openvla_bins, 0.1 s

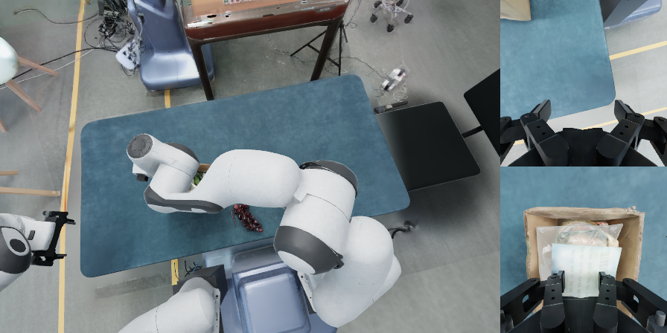R -279 51 896, 0 31 95, 6 -95 31, 38. L -551 218 704, 0 35 94, -3 94 -35, 85. Camera 1022, 0 -31 -95

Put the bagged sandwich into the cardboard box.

128 128 128 128 129 128 173 128 128 128 128 128 128 255
